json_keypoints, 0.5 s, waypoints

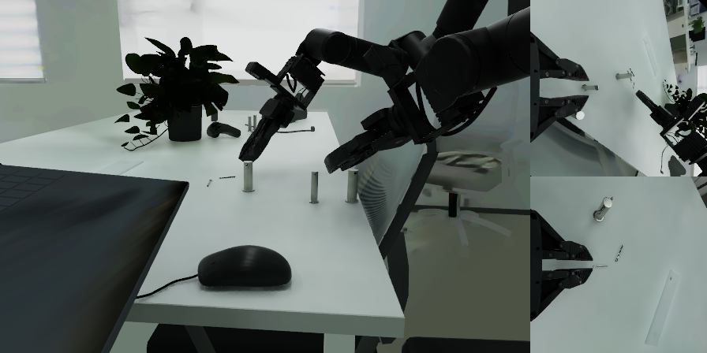R 556 -179 48, 54 28 -80, 47 -88 0, 16. L 349 63 88, 58 -58 -57, -70 -71 0, 30. Camera 399 873 258, 10 -97 -24, -99 -10 0
{"right": {"points": [491.8, -212.2, 143.1, 547.6, -162.7, 47.4, 564.4, -194.4, 47.6]}, "left": {"points": [279.3, 132.6, 156.5, 331.5, 45.6, 87.7, 367.0, 81.3, 87.8]}}

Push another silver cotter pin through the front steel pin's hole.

{"right": {"points": [514.9, -199.9, 123.1, 569.5, -149.9, 27.0, 586.4, -181.1, 26.9]}, "left": {"points": [301.6, 111.9, 114.9, 353.7, 25.3, 45.8, 388.2, 60.1, 45.6]}}
